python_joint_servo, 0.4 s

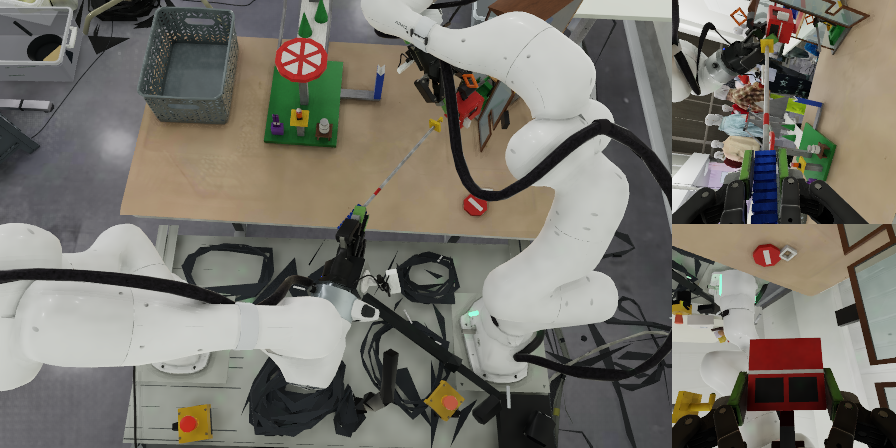R joints 1 30 42 -74 -25 44 0, 419 -244 273, -55 -56 -62, 67 -74 8, 63. L joints -53 -29 -51 -151 75 111 -55, 137 -27 273, 96 -27 -5, -12 -24 -96, 21. Camera -239 24 1178, 37 0 -93, 3 -100 1
right.servo_j([0.014, 0.521, 0.729, -1.283, -0.444, 0.764, -0.007])
right.gripper.move(0.063)
left.servo_j([-0.925, -0.512, -0.883, -2.638, 1.304, 1.935, -0.955])
left.gripper.move(0.021)

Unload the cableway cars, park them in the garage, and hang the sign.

right.servo_j([-0.038, 0.475, 0.797, -1.539, -0.439, 1.010, -0.081])
right.gripper.move(0.022)
left.servo_j([-0.925, -0.512, -0.882, -2.637, 1.305, 1.936, -0.955])
left.gripper.move(0.000)
